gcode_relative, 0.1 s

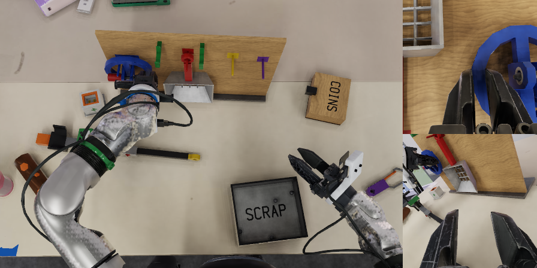R 279 -159 135, 72 69 -8, 57 -66 -49, 31. L 446 141 156, 79 -1 -61, 3 100 4, 12. Camera 72 33 959, 29 0 -96, 0 -100 0

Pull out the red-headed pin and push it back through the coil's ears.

T1 G91 G1 X0.0 Y0.0 Z0.0 A0.0 B0.0 C0.0 S32.1
T2 G91 G1 X0.0 Y0.0 Z0.0 A0.0 B0.0 C0.0 S0.0
